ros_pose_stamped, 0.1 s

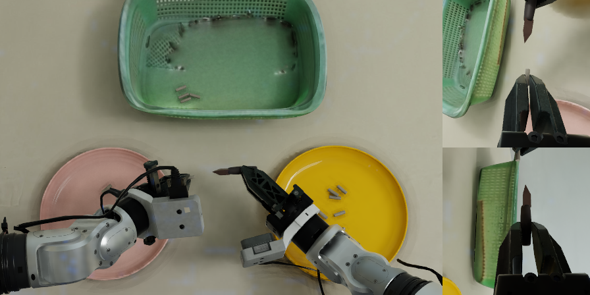R 305 -29 99, 63 78 -5, 6 2 100, 11. L 286 56 98, 63 -48 -60, -76 -22 -62, 4. Camera 81 -18 927, 30 3 -95, 11 -99 0
right_pose: {position: {x: 0.3053, y: -0.0290, z: 0.0991}, orientation: {x: 0.254, y: 0.680, z: 0.652, w: 0.218}}
right_gripper: {position: 0.0106}
left_pose: {position: {x: 0.2865, y: 0.0559, z: 0.0976}, orientation: {x: -0.645, y: 0.621, z: -0.442, w: 0.052}}
left_gripper: {position: 0.0041}

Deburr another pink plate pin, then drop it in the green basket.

right_pose: {position: {x: 0.3052, y: -0.0290, z: 0.0990}, orientation: {x: 0.254, y: 0.680, z: 0.652, w: 0.217}}
right_gripper: {position: 0.0000}
left_pose: {position: {x: 0.2925, y: 0.0371, z: 0.1054}, orientation: {x: -0.615, y: 0.641, z: -0.453, w: 0.075}}
left_gripper: {position: 0.0000}
